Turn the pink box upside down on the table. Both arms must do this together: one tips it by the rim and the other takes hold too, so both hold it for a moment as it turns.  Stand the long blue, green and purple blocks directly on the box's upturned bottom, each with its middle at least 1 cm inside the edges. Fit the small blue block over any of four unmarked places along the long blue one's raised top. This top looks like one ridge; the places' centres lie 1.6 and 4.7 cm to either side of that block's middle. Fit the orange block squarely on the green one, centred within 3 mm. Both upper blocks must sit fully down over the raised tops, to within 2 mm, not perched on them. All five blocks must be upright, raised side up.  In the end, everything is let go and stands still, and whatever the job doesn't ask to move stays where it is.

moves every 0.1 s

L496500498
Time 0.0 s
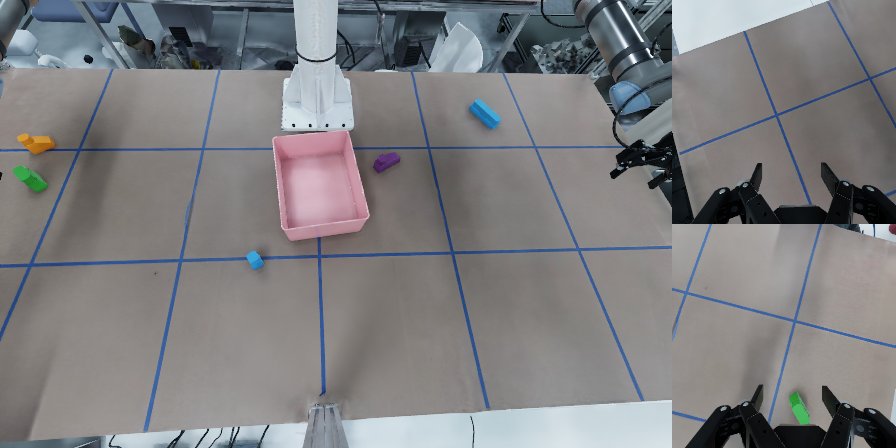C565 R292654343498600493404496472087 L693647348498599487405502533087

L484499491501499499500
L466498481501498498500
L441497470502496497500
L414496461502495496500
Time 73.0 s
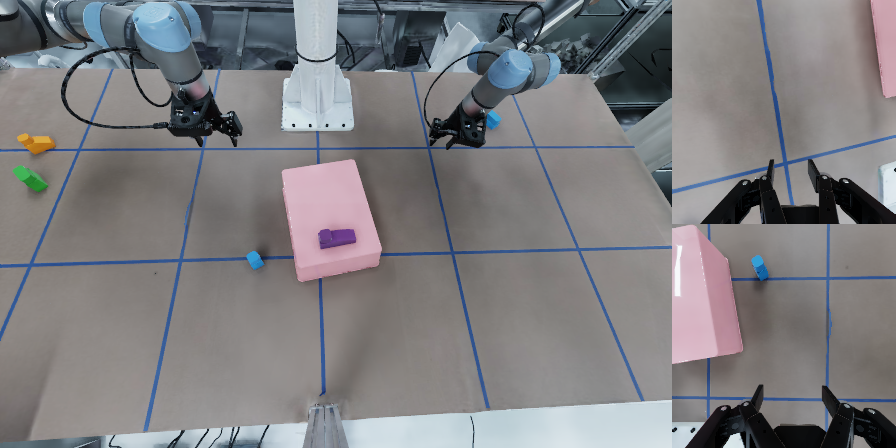C565 R425659379500600500400500497087 L593682407487598515401486507054

L587537585511470497500
L591527586511470497500
L594515584511471497500
L594504581511472497500
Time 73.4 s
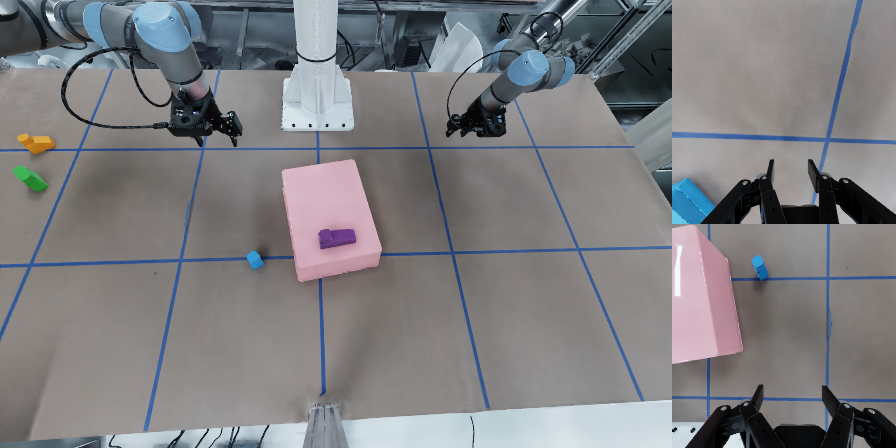C565 R425659379500600500400500497087 L614689427485597520402489482054

L592494576511473496500
L588485569510475496500
L581479561510477496500
L573475552509479496500
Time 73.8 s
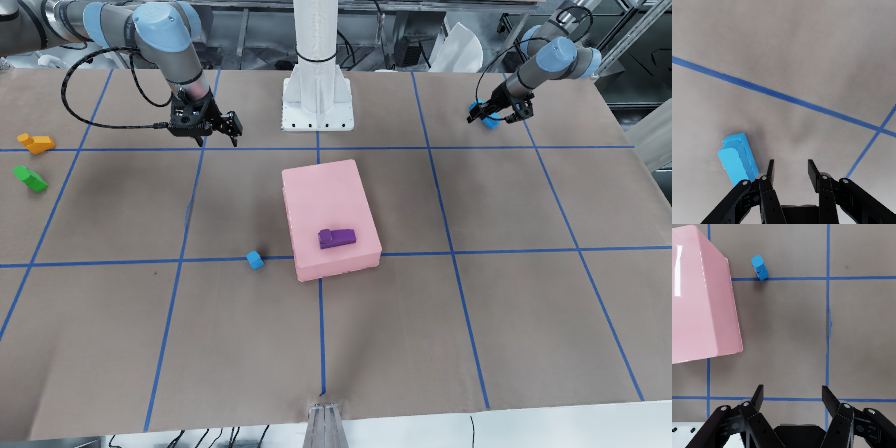C565 R425659379500600500400500497087 L636687444483595525408494461054

L562474542508482497500
L550477533506486497500
L537482523504490498500
L524488515503494499500
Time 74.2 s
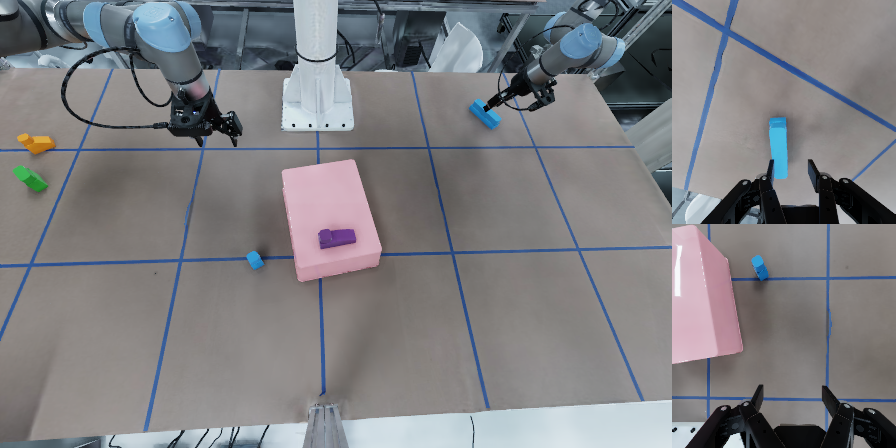C565 R425659379500600500400500497087 L648682453482594528414499449054

L514493508502496499500
L508496504
L504498502
L503499501
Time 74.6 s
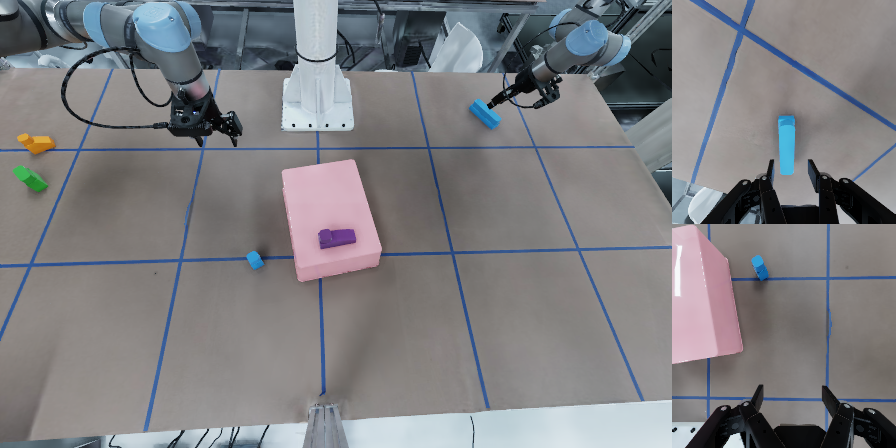C565 R425659379500600500400500497087 L650681454482594529415500447054

L502499500
L502499500
hold
hold
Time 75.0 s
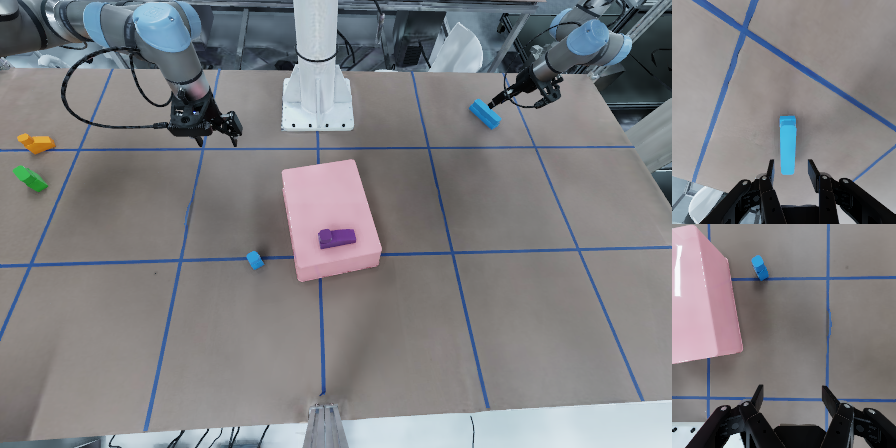C565 R425659379500600500400500497087 L651680454482594529415500447054

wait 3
L500505501
L501510502
L501515502
L500518501
L499516501
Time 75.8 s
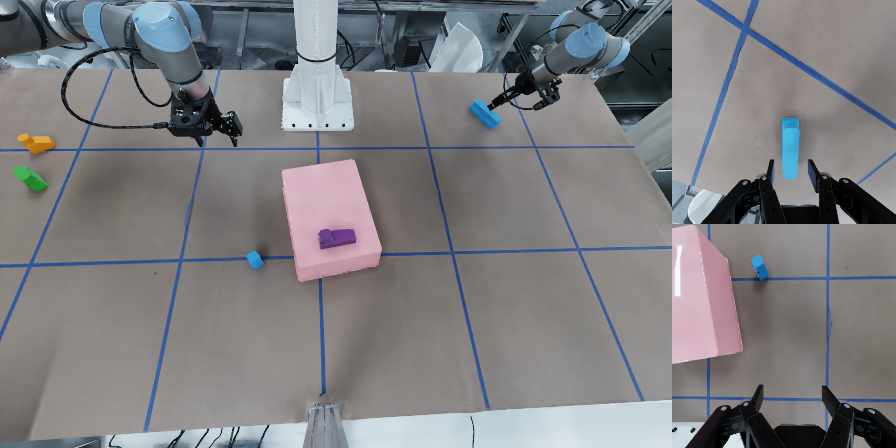C565 R425659379500600500400500497087 L652683455482594529415501447054

L498516500
L498515500
L498514500
L498514500
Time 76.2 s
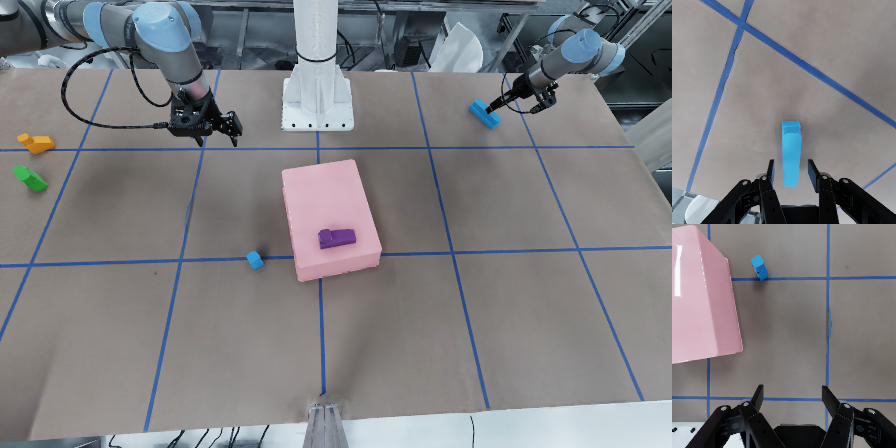C565 R425659379500600500400500497087 L652686455482594529415501447054

L498513500
L498513500
L498512500
L498511500
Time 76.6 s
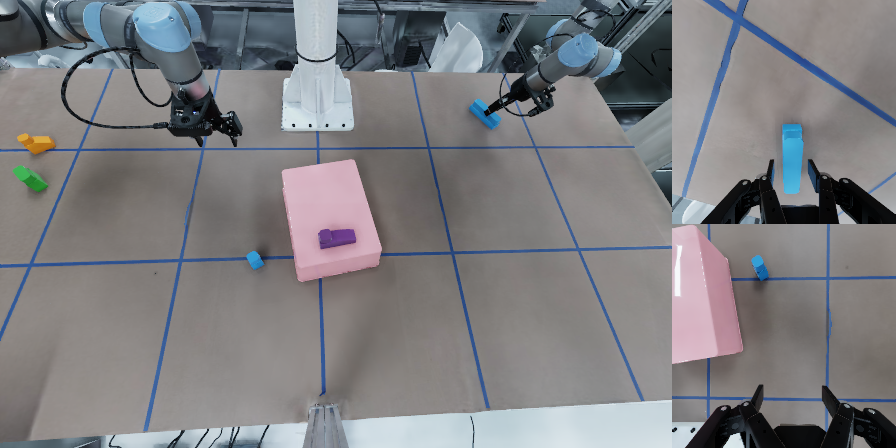C565 R425659379500600500400500497087 L652689455482594529415501447054

L497510500
L497509500
L497508500
L497508500
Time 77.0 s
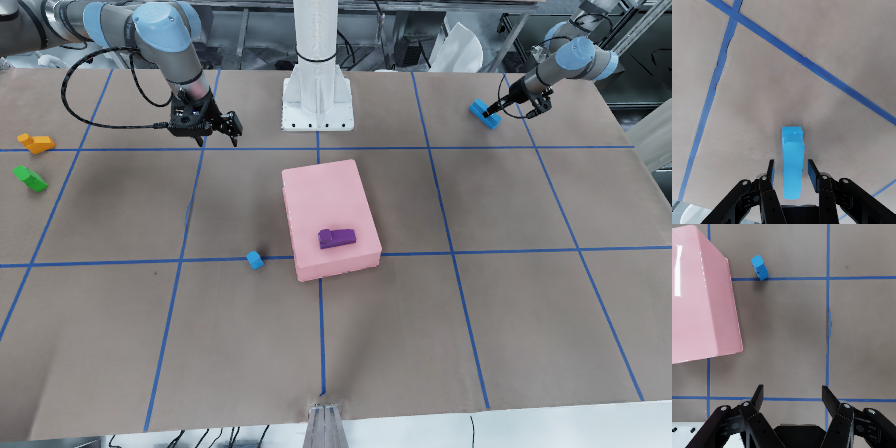C565 R425659379500600500400500497087 L652691455482594529415501447054

L498507500
L498506500
L498505500
L497505500
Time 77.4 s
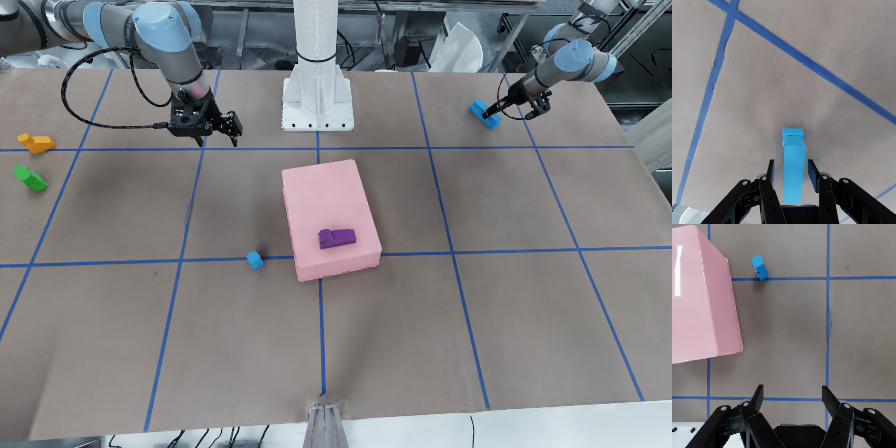C565 R425659379500600500400500497087 L652693455482594529415501447054

L497505500
L497505500
L497505500
L498505500
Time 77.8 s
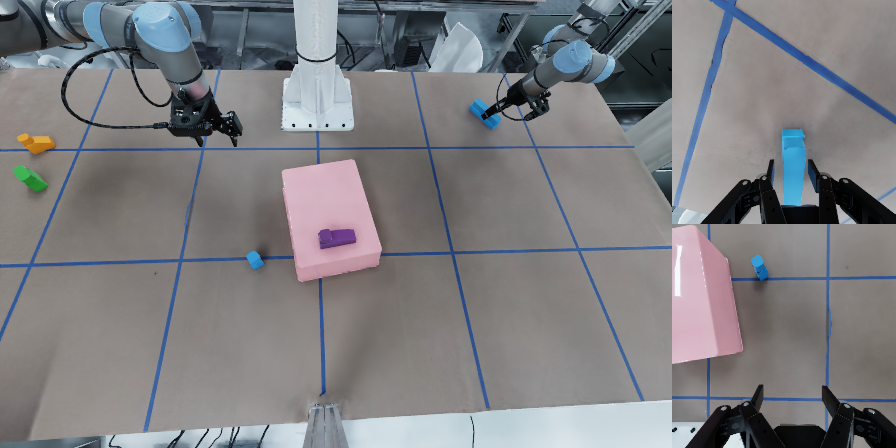C565 R425659379500600500400500497087 L652694455482594529415501447054

L498505500
L498505500
L497505500
L497505500
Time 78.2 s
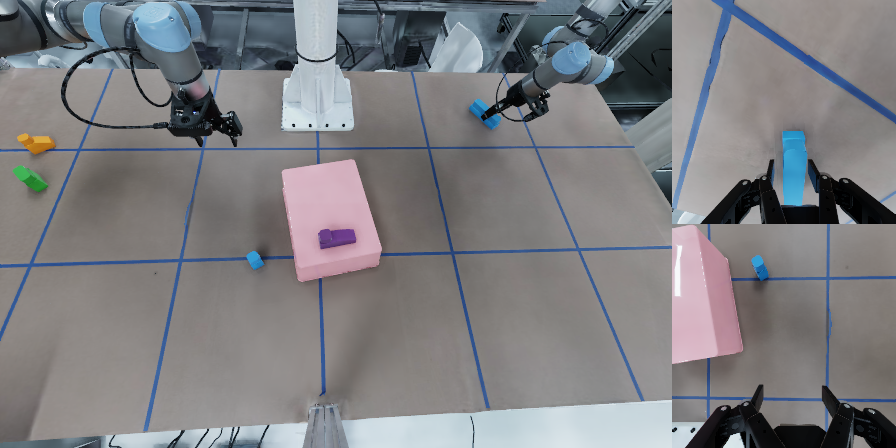C565 R425659379500600500400500497087 L652695455482594529415501447054

L497504500
L497503500
L498503500
L498502500
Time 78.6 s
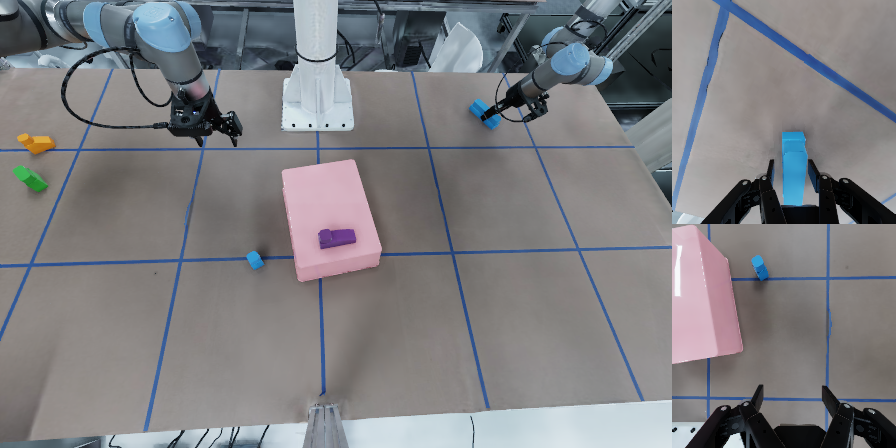C565 R425659379500600500400500497087 L652695455482594529415501447054

L498502500
hold
hold
hold
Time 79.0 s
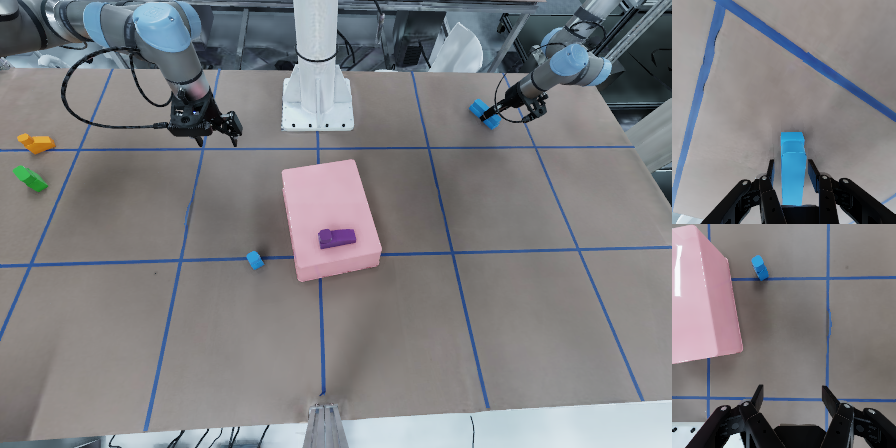C565 R425659379500600500400500497087 L652696455482594529415500447054

hold
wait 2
L500499500500499500460
L500499500500499500460
L500499500500500500460
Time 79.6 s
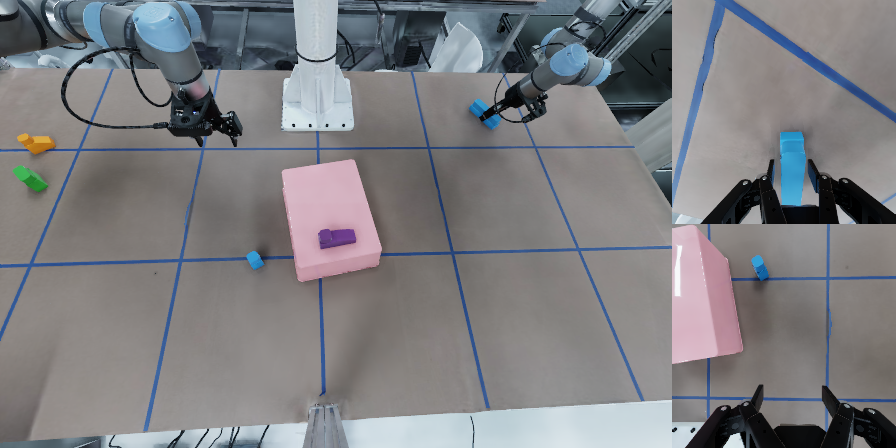C565 R425659379500600500400500497087 L651696455482594529416500447045

hold
L501499500500500500463
L501500500500500500469
L502500500500500500469
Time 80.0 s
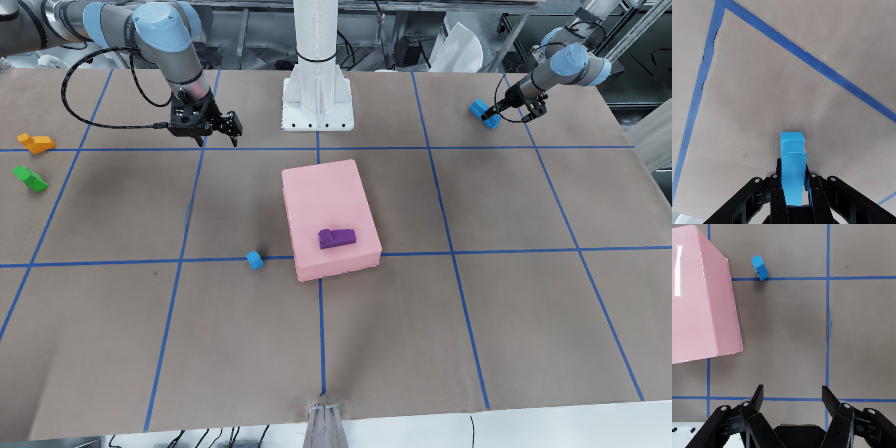C565 R425659379500600500400500497087 L652696455482594529415500447031

L501500500500500500469
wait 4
L500494500
L499488499
L498484499
L497480498
L496479498
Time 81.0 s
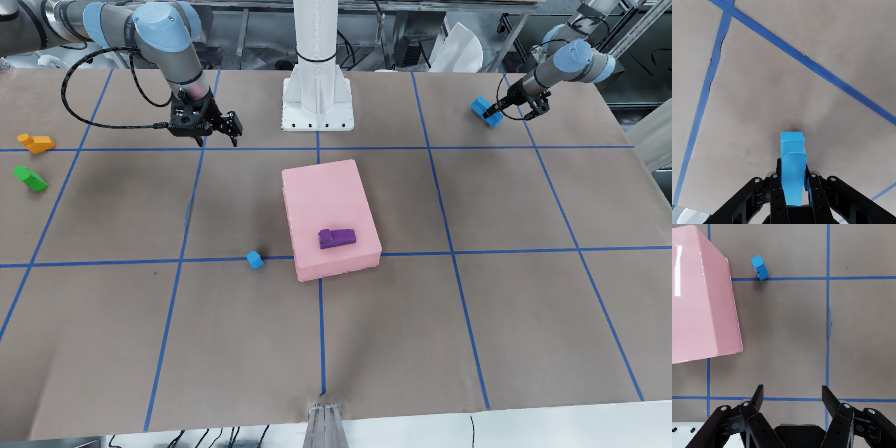C565 R425659379500600500400500497087 L651692454482594529415500447031

L495479497
L493479495
L491480494
L491481493
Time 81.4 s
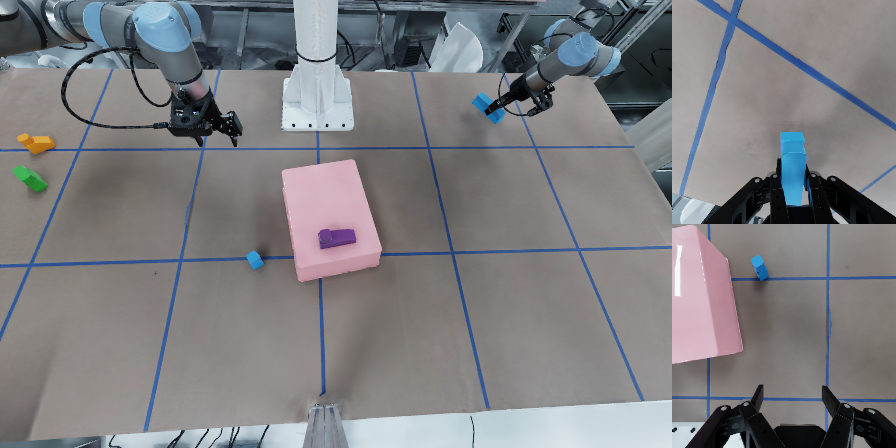C565 R425659379500600500400500497087 L650687453482594529415500447031

L492486495
L495491496
L496495498
L498497499
